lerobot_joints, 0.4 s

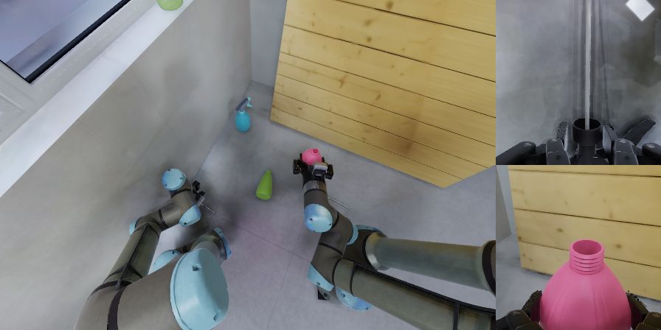R joints -23 -70 -155 -12 31 -126, 447 -176 227, 90 -8 -44, -9 -100 0, 81. L joints -58 -76 -155 -34 93 -31, 294 345 19, 5 9 -99, -89 45 0, 38. Camera 59 15 965, 41 7 -91, 9 -99 -4
{"right_j1.pos": -22.7, "right_j2.pos": -70.4, "right_j3.pos": -155.1, "right_j4.pos": -12.3, "right_j5.pos": 31.5, "right_j6.pos": -126.0, "right_grip.pos": 93, "left_j1.pos": -58.4, "left_j2.pos": -76.2, "left_j3.pos": -154.9, "left_j4.pos": -33.6, "left_j5.pos": 92.7, "left_j6.pos": -30.5, "left_grip.pos": 44}

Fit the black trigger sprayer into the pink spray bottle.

{"right_j1.pos": -22.7, "right_j2.pos": -70.4, "right_j3.pos": -155.1, "right_j4.pos": -12.3, "right_j5.pos": 31.5, "right_j6.pos": -126.0, "right_grip.pos": 48, "left_j1.pos": -58.4, "left_j2.pos": -77.0, "left_j3.pos": -155.2, "left_j4.pos": -32.5, "left_j5.pos": 92.7, "left_j6.pos": -30.5, "left_grip.pos": 40}
